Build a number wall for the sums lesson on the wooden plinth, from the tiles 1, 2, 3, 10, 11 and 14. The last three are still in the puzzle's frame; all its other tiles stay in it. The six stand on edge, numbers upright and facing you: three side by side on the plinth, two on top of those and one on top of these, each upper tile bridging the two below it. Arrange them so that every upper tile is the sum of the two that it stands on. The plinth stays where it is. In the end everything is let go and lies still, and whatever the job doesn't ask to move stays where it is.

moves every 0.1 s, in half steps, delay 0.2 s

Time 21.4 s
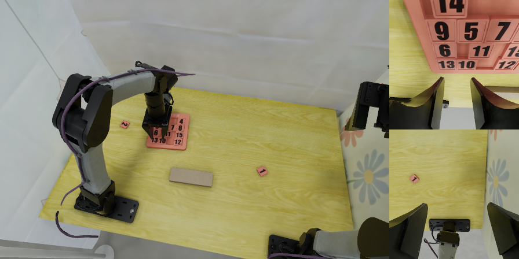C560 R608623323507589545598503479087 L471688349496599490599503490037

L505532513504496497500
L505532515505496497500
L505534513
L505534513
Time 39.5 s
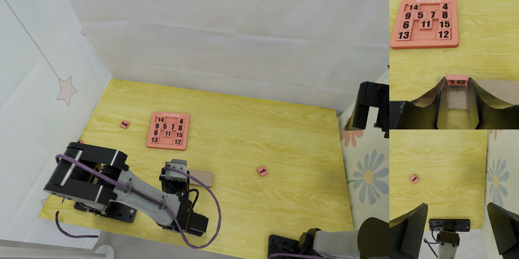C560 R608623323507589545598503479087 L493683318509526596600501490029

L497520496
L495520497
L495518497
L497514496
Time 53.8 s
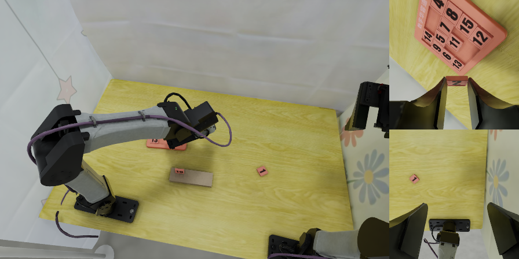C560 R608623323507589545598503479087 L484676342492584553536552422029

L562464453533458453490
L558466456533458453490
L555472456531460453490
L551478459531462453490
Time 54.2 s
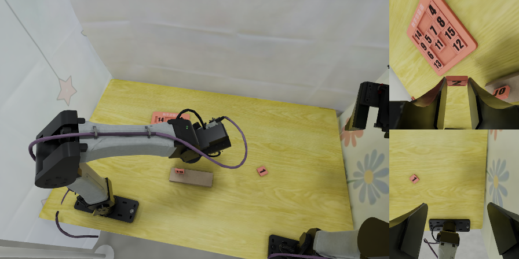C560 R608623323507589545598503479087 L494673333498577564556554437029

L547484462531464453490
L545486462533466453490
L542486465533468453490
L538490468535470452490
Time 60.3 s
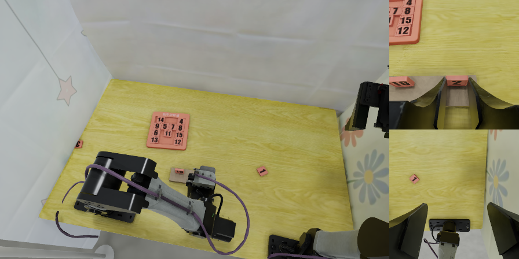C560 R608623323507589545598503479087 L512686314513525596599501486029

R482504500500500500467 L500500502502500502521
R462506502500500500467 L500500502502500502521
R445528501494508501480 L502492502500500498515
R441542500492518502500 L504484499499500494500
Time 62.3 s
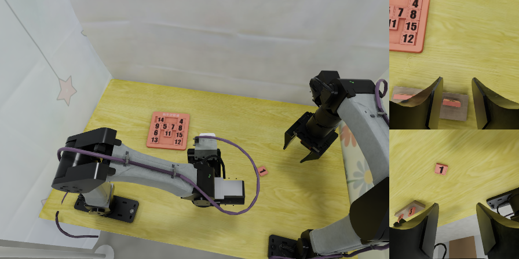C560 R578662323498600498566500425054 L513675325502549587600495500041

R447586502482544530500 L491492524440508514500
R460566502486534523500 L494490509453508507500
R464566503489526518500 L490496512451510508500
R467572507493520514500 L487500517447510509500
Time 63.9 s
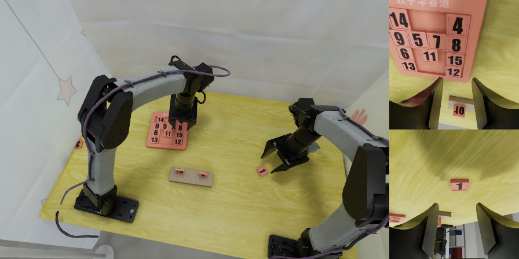C560 R567686323476597490541501409054 L490684357487599510599514496041

R500498492 L476500491458506484500
R501498494 L478498492467502486500
R501498496 L485498487471502487500
L496496482473504487500
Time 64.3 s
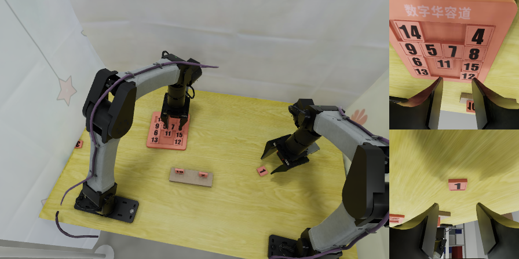C560 R567686322476596489541499409054 L484687359488599494599511491041

L499498484475502487500
L496500489477498488500
L495498487479498488500
L499496486480498490500
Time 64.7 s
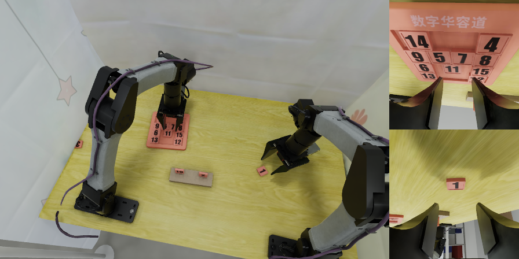C560 R567686322476596488541499409054 L481689359489598486599509488041

L500496488480498490500
L500496488480496490500
L502492487484496489500
L505486487485496489500
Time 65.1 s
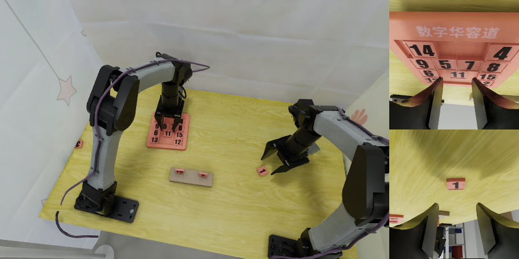C560 R567686322476596488541499409054 L479692359490598481599508487041

L509482486487496488500
L511482484488496490500
L511482484488494490500
L511482484488494490500
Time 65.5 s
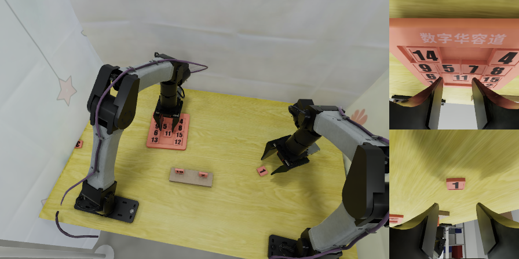C560 R567686322476596488541499409054 L478693360490597480599507487041

L510484488490496492500
L507488493493496493500
L505492495495498497500
L503498495
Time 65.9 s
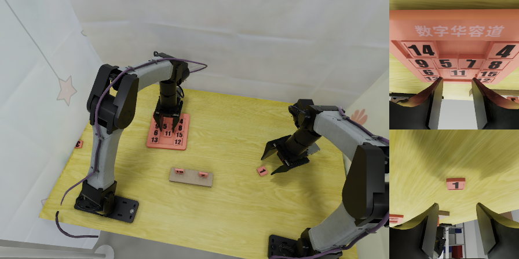C560 R567686322476596488541499409054 L479691358493597476599504488041

hold
hold
hold
hold
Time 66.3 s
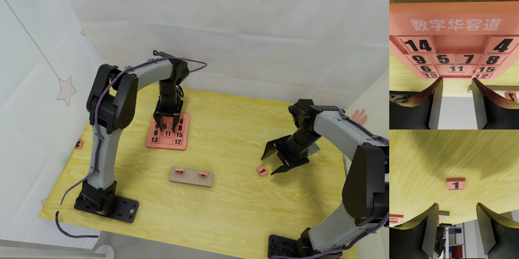C560 R567686322476596488541499409054 L479690358495596474599502489041

R500514500
R498526500
R498526500
R499532504502502500500
R498534509
R498534509
R498530509
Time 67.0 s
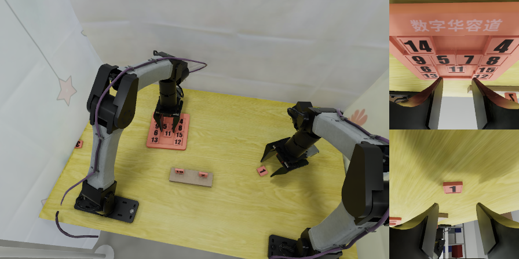C560 R567688321476596486541497409054 L479690358495596474599502489041

R498528511506502499500
R498528511506502499500
R498528511
R498528511
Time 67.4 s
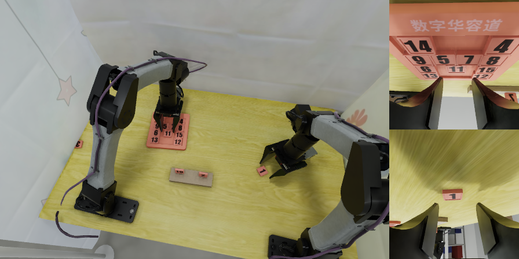C560 R567692320476596487541498409054 L479690358495596474599502489041

R498524511
R498520509
R498516509
R498514509
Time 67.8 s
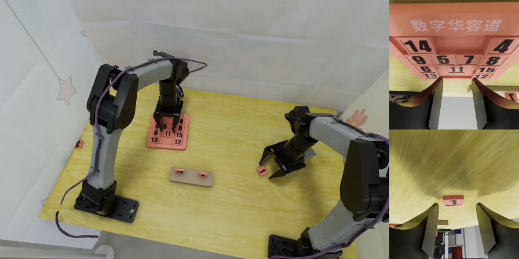C560 R567694321476596487541498409054 L479690358495596474599502489041

R497514507
R497514507
R499510504
R499506504
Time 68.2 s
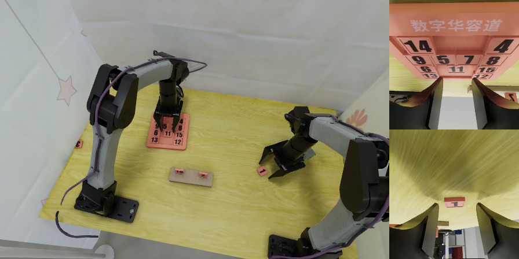C560 R567695321476596488541499409054 L479690358495596474599502489041

R498502502
hold
hold
hold
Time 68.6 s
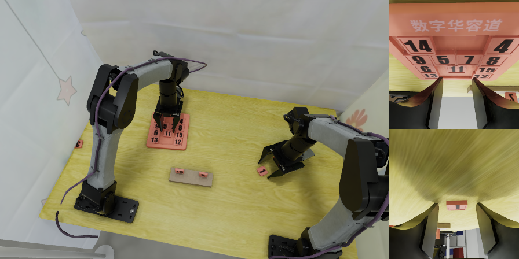C560 R566696322476596489540499408054 L479690358495596474599502489041

hold
R502500500500500500465
R502500500500500500465
R502500500500500500479
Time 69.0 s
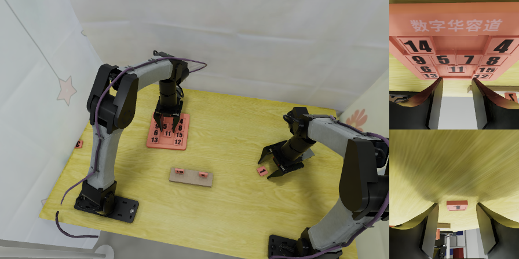C560 R566696322476596489540499408047 L479690358495596474599502489041

R502500500500500500492
R502500500500500500492
R502500500500500500492
R502496500
R502490500
R502482500
R502472500
R490454510507492493490
R479436518516486487490
R465428531526478478490
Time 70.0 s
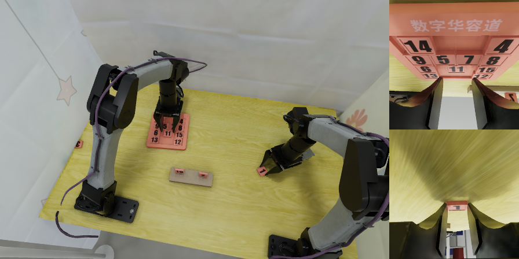C560 R566695322476596488540499408028 L479690358495596474599502489041

R460428535533474473490
R460436536537476470490
R462442536538476468490
R463446538542478467490
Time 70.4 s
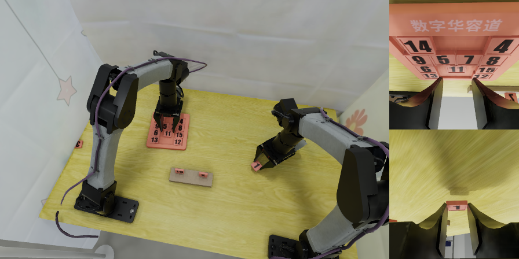C560 R559689325485599496553505415028 L479690358495596474599502489041

R460444547547480468490
R455442552551480471490
R453438558556480473490
R448436557560480474490
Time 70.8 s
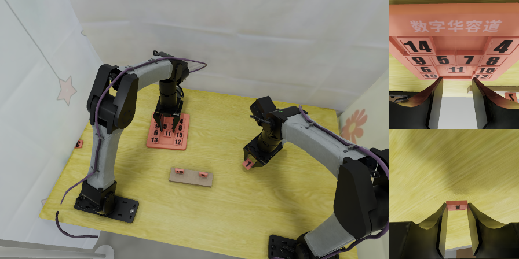C560 R551686326501600508567506426028 L479690358495596474599502489041

R444434558560482476490
R442432555562482475490
R440430555563484477490
R436430549565484477490
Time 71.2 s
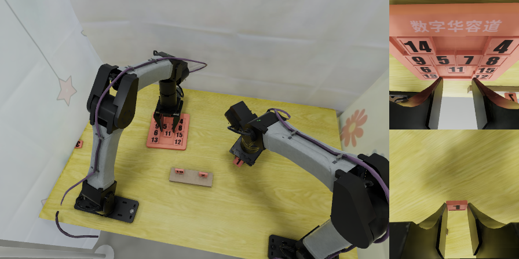C560 R542683328513595527579507440028 L479690358495596474599502489041

R434430546565484479490
R433434540565486479490
R429436535563486479490
R428442529563488479490
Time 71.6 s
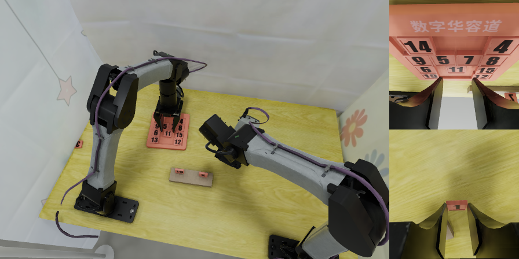C560 R531679328519584550589507454028 L479690358495596474599502489041

R427448523561488478490
R427450513563488479490
R424448505564488481490
R426450498562488485490
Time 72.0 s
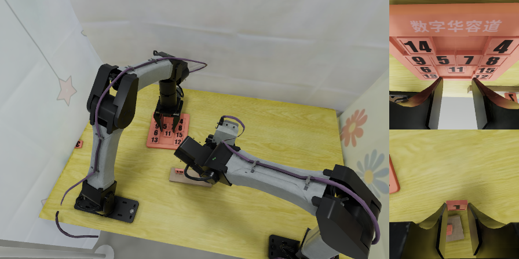C560 R522676327521570568594504467028 L479690358495596474599502489041

R434452497557490489490
R445454501552494494490
R463456509540498498490
R471464510533500500490
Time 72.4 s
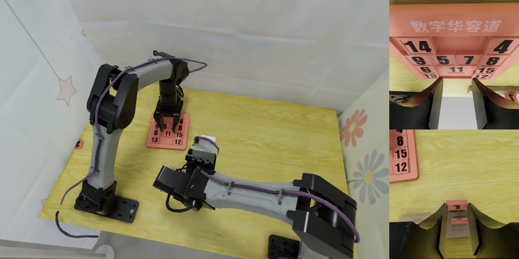C560 R510675321518549585598497481028 L479690358495596474599502489041

R475472507529500500490
R474480503527500501490
R475484499524498499490
R480484500522500500490
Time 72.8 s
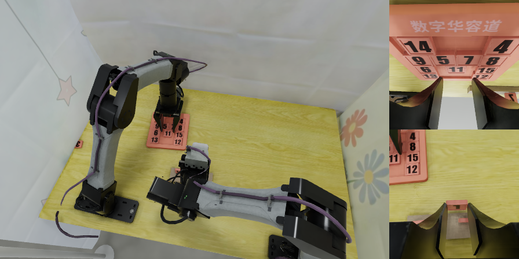C560 R506675320517539590598497483028 L479690358495596474599502489041

R482484502520500500490
R484488501520500500490
R482488500518500500490
R486486503518500500490
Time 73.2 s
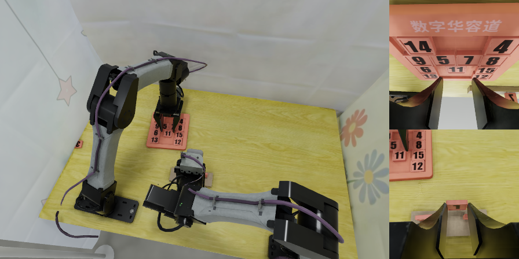C560 R504676319515535592599496485028 L479690358495596474599502489041

R491484504516500501490
R493480507515502503490
R497480507513502502490
R497480507512502500490
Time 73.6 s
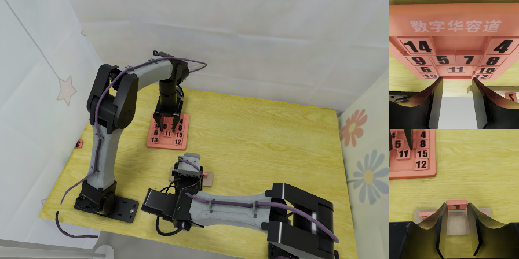C560 R502677318514532594599497486028 L479690358495596474599502489041

R497480507512502500490
R497482505510502500490
R497486505508500500490
R496490503
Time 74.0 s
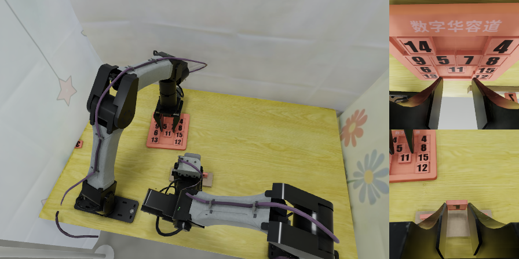C560 R502676318515529594599498485028 L479690358495596474599502489041

R498494502
hold
hold
hold
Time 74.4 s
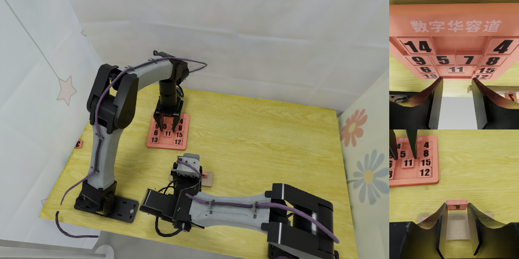C560 R501674319515526595599498485028 L479690358495596474599502489041

hold
hold
hold
hold
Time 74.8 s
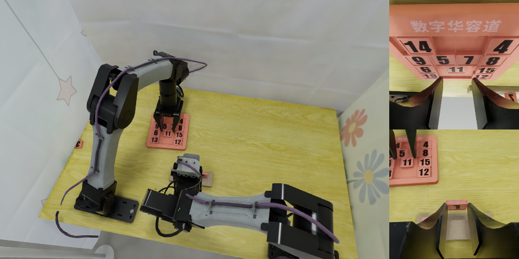C560 R501674319515526595599498485028 L479690358495596474599502489041

R497504495
R494510489
R493514487498498500490
R491518487
R496518491
R496522493
R498524492
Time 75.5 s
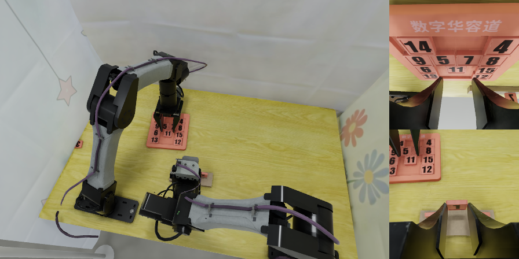C560 R500675317513526596599499487028 L479690358495596474599502489041

R499526494498500498490
R499524496
R500520498
R502520498
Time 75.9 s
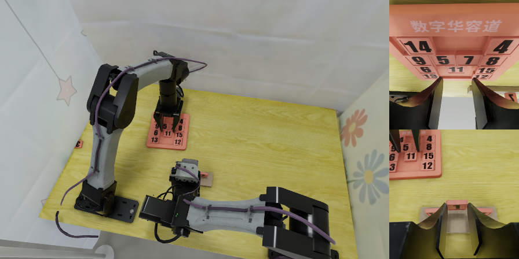C560 R500676316512526596599499487028 L479690358495596474599502489041

R502518498
R502518498
R502518498
R502518498
R500516498
R500510498
R500506498
hold
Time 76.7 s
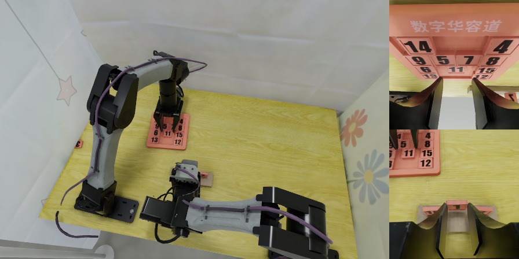C560 R500678316513527596599498487028 L479690358495596474599502489041

hold
hold
R502506498
R504508497
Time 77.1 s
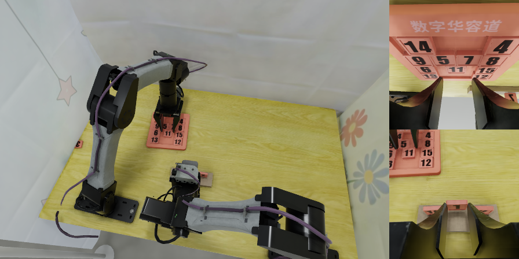C560 R500679316513527596599499487028 L479690358495596474599502489041

R504514497
R504518497
R500520498
R498520500
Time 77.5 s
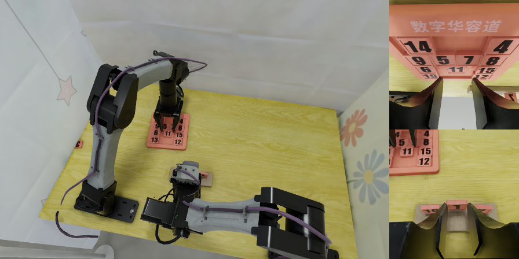C560 R501680315513527595599498487028 L479690358495596474599502489041

R496514501
R496510501
R494510501
R496508501
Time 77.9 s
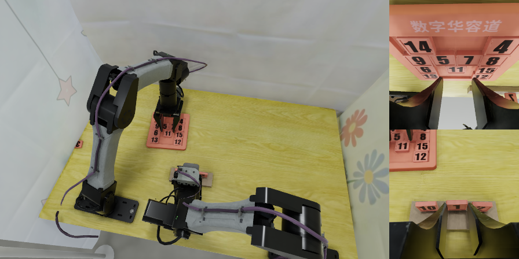C560 R501683315513527595599497487028 L479690358495596474599502489041

R496506501
hold
hold
hold
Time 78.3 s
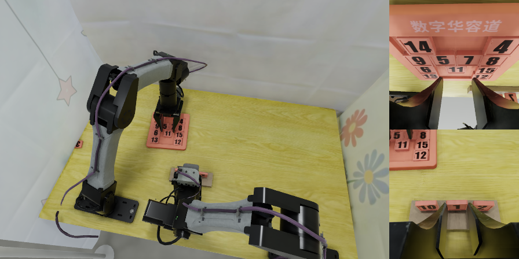C560 R501684315513527595599497487028 L479690358495596474599502489041

R496500501
R494500501
R496500501
R496500501
R496496501
R496496501
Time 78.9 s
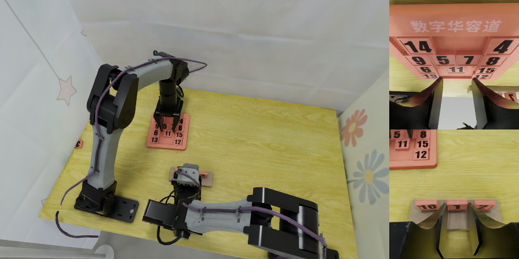C560 R501684315513527595599497487028 L479690358495596474599502489041

R496496501
R496496501
R496496501
R496496501
R496496501
R496498501
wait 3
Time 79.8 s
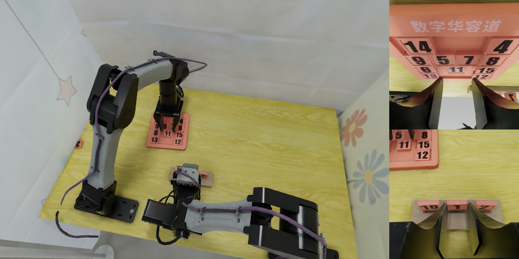C560 R500684315513527595599498487028 L479690358495596474599502489041

hold
R500500500500500500514 L499508504500496500500
R500500500500500500506 L497516507500492500500
R500490500 L499518506500492500500
R500482500501500504500 L497520505500494500500
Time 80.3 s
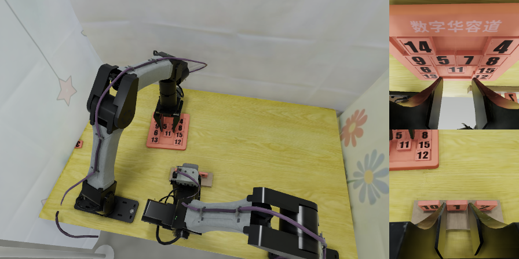C560 R500684315513527595599498487034 L479690358495596474599502489041

R498472500501500506500 L497518505500494500500
R500466500502500508500 L497516505
R498456500502500512500 L497516505
R498446500503500514500 L495516503
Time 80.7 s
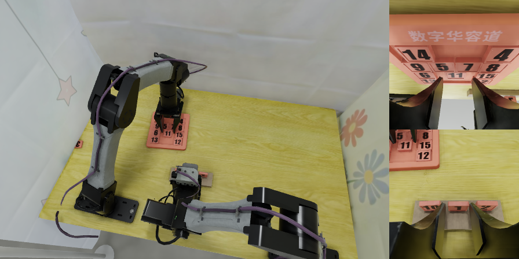C560 R500683315513527595599499487034 L479692358495596474599502489041

R496434501504500518500 L495514503
R496428501504500520500 L495510503
R513422512498502519500 L496508503
R527418523493504518500 L495506503
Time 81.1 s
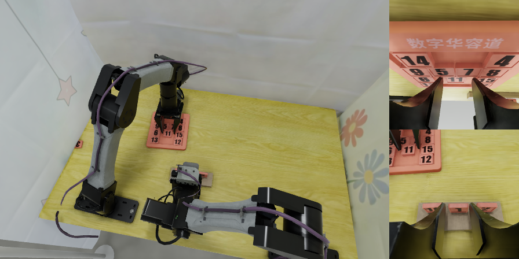C560 R499680316512527596599502487034 L480694358495597474599502489041

R553426538484506511500 L495506503
R575440548476508503500 L496504503
R587460548472508493500
R595476538467504488511
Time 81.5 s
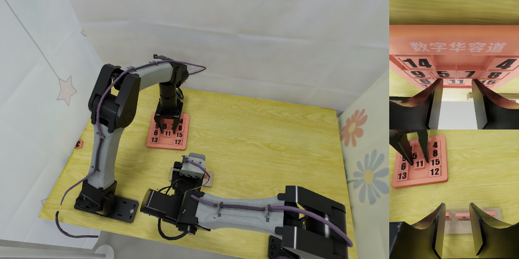C560 R500670319510531595598513485034 L479695359495597474600502491041

R597484527465502487511
R603482524463500487507
R582486512471498489500
R583488506469496490500
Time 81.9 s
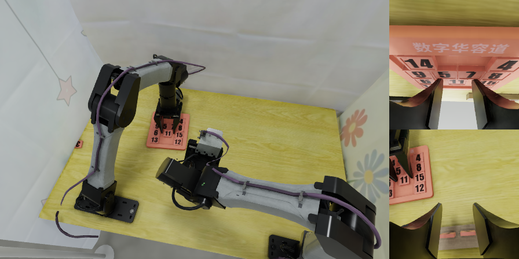C560 R512665328515543589597511478045 L479695359495597474600502492041

R588488503468496492500
R603484506464498493500
R584484502472498493500
R580482492473494495500
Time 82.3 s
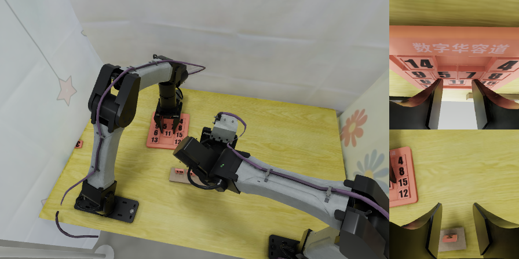C560 R522663332517555582597506475045 L479695359496597474600502492041

R580480490473492497500
R592470492469492500500
R578470493478494500500
R572470484478492502500
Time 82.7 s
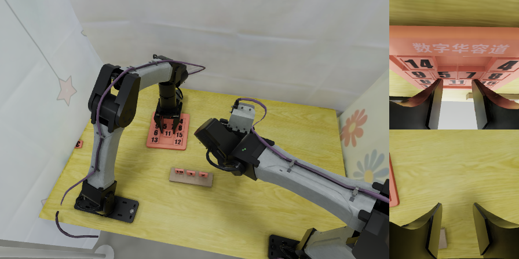C560 R534661334519565574596502473045 L479695359496596474600502492041

R572468482478490504500
R584460483477490507500
R567460487485492505500
R561460480485488505500
